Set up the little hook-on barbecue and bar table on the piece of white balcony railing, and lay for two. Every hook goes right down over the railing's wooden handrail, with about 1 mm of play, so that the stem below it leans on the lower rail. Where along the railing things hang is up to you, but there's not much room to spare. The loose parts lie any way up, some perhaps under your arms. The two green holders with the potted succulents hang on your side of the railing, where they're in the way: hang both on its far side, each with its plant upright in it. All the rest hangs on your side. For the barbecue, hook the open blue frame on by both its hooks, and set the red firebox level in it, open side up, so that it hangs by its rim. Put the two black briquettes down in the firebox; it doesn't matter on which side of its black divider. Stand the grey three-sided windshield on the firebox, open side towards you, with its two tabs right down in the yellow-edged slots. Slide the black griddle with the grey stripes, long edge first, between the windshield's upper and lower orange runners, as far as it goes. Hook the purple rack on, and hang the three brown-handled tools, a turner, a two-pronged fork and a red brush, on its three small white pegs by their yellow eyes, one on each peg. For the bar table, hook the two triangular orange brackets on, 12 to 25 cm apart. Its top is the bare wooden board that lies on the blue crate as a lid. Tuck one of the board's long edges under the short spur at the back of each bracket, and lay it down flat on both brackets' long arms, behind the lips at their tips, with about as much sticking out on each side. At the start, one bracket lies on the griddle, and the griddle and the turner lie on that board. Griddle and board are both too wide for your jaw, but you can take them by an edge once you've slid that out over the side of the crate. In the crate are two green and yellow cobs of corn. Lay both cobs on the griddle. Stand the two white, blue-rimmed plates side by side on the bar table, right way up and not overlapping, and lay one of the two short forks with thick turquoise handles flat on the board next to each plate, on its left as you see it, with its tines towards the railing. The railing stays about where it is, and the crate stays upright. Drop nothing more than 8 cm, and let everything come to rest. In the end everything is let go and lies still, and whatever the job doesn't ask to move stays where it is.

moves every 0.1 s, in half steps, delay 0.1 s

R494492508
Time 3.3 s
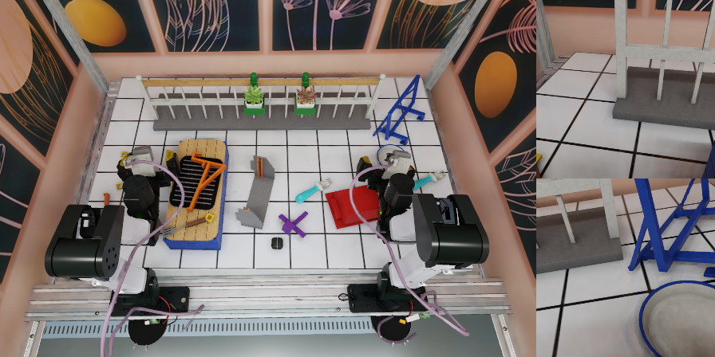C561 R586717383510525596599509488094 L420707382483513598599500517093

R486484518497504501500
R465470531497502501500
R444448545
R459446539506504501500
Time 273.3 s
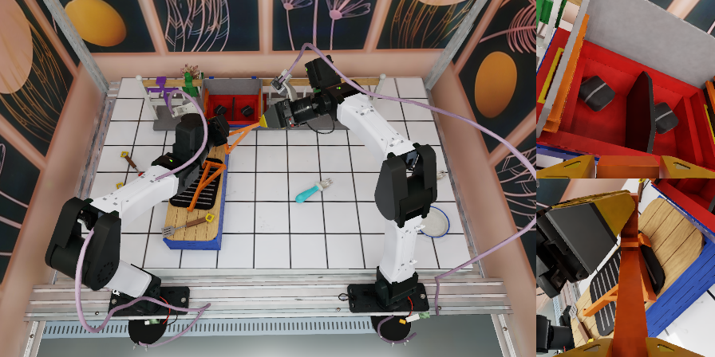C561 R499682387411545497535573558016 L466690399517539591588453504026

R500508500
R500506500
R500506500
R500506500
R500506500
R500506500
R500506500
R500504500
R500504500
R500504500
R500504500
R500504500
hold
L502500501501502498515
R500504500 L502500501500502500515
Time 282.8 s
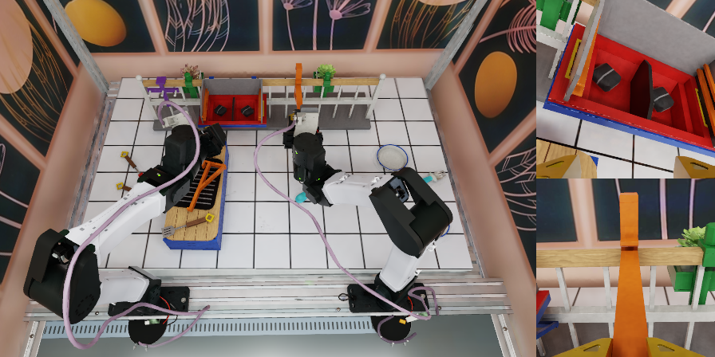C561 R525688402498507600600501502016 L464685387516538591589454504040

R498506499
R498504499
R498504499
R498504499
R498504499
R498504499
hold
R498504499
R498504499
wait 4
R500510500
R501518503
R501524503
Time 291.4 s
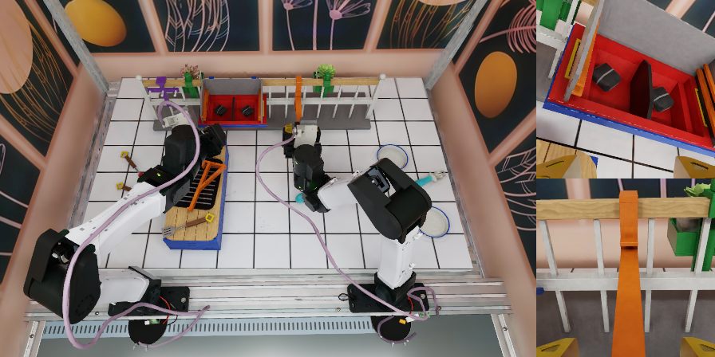C561 R526702403498507600600500502048 L464685387516538591589454504047

R506514467496504495500 L498514508473500488516
R515518456492506494500 L491536504460496485500
R524516447492508494500 L480552494449492484500
R530502444494508494500 L476558485441490482500
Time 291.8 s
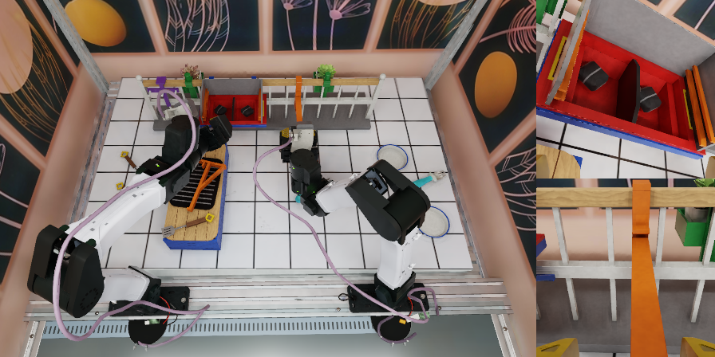C561 R524704399497509600600498503048 L465684390520544588586449506070

R523484449498506499500 L472550480441486480500
R517480452500504500500 L471544478439486479500
R516480466502504501500 L468544471439484479500
R519484474502504501500 L468546467439484479500
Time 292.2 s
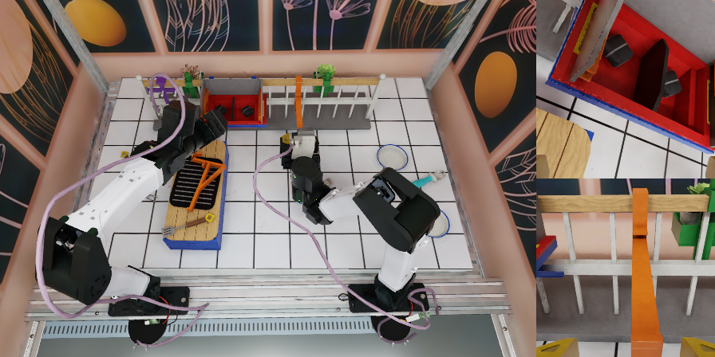C561 R523700393496507600600499504048 L462687390521560577579444523070

R523490483 L467546460439482479500
R523496487 L468542458439482479500
R521500486 L469538456439480479500
R521502486 L468534453437480478500
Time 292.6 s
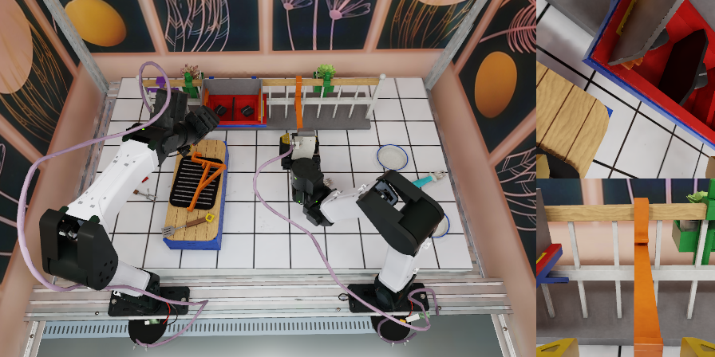C561 R523698392496506600600500504048 L459689389523572565572443539070

R521502486 L468534449437478478500
R521502486 L470532445437478478500
R516500491 L472528442437478478500
R509500496 L473524440437478478500
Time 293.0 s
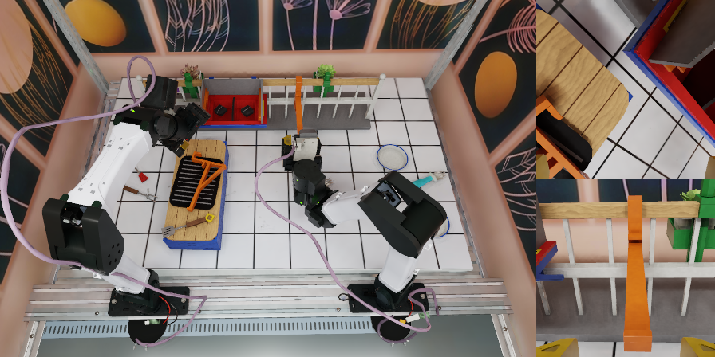C561 R525698391497507600600500503048 L455690388526582551561446557070

R504502497 L474522438438476476500
R503506499 L476520435438476476500
R501504498 L479520434436476475500
L480516435436476475500
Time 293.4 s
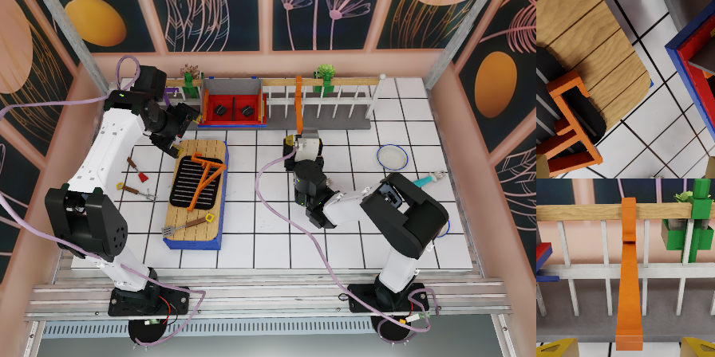C561 R526698390499506600600500501048 L451691384532589534548454575070

L481518438436476475500
L483520439435478474500
L486526450435480474500
L487532461435482474500
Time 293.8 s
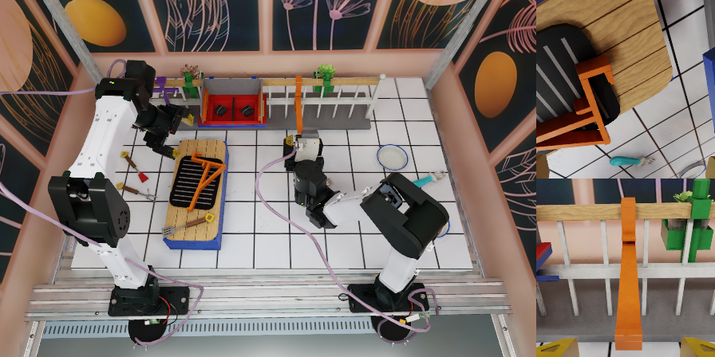C561 R526698390499506600600500501048 L448692383539590519535466587070

L494542469436486479500
L502542471441490482500
L507536470448494486500
L506522463456494490500
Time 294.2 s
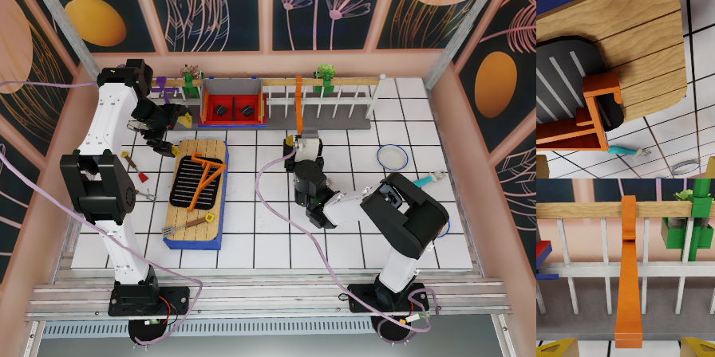C561 R526698390499507600600500501048 L447698386546589504529480594070

L502516462461494493500
L498514461464494495500
L497518462466494495500
L497520462465494497500
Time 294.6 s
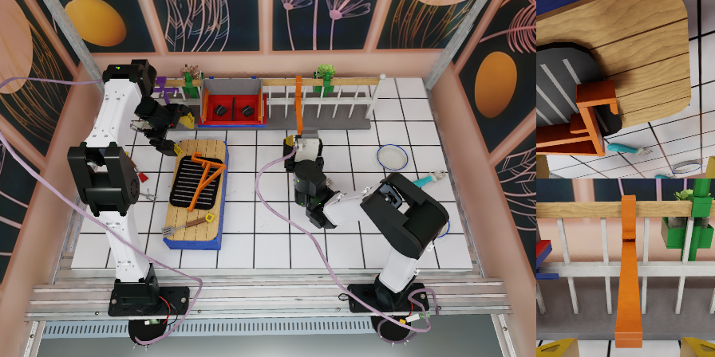C561 R526698390499507600600500501048 L447701387547588499529486595070

L497520464467492498500
L496520466467492498500
L495516463469492499500
L496512461470494497500
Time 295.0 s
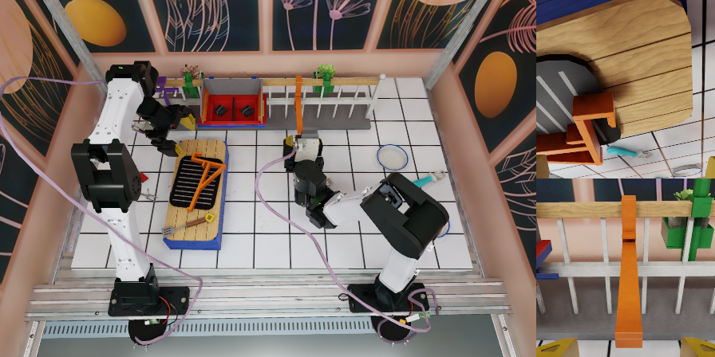C561 R526698390499507600600500501048 L447703388547588497528488595070

L495508459471494498500
L496506457471494498500
L496504457471494498500
L496504457471494498500
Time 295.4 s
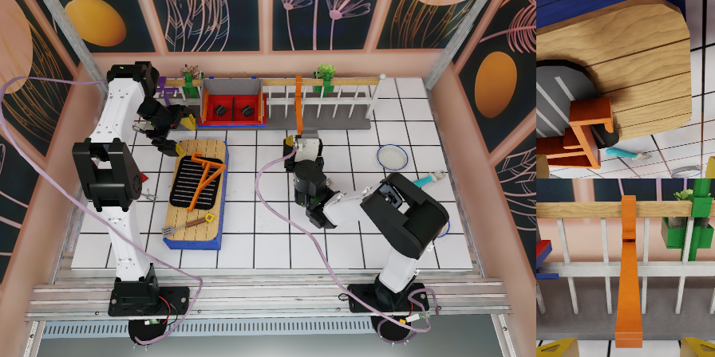C561 R526698390499507600600500501048 L447704389547588496528489595070

L497504460474494497500
L497502464479496498500
L498500470483498498500
L502500476488500498500
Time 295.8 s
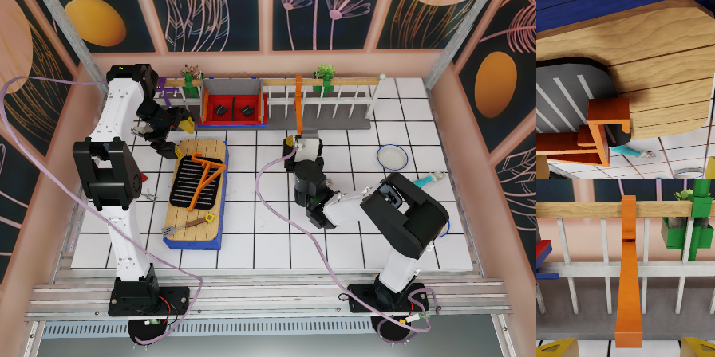C561 R526698390499507600600500501048 L447704386547588491526495596070

L502500483492500498500
L503500490
L501502494
L501502494
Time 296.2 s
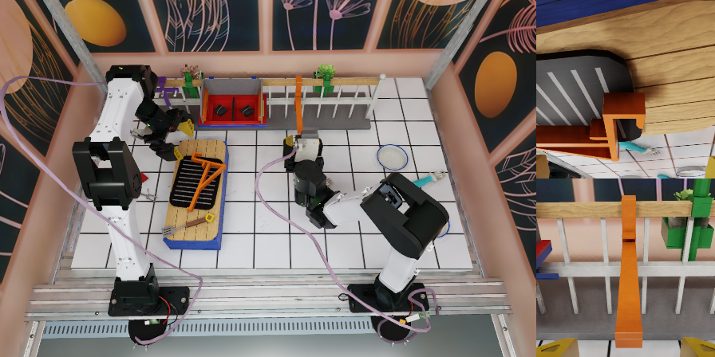C561 R526698390499507600600500501048 L447704384548587488526499597070

L500502496
L500502496
L500502496
L500502496
L500502496
L500502496
L500502496
L500502496
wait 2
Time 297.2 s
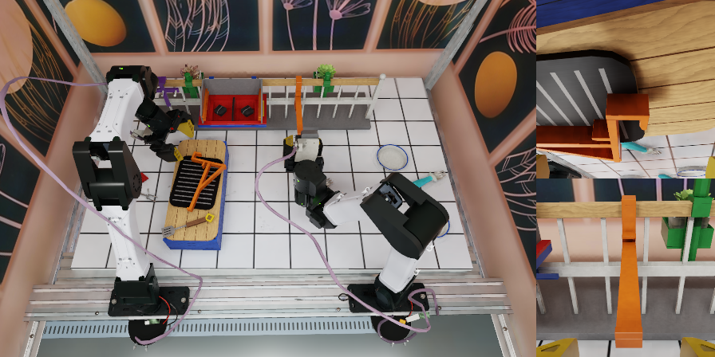C561 R526698390499507600600500501048 L447704384548587487526500597070

hold
hold
L510514503502504501500
L520528506504506500500
L522534510506506501500
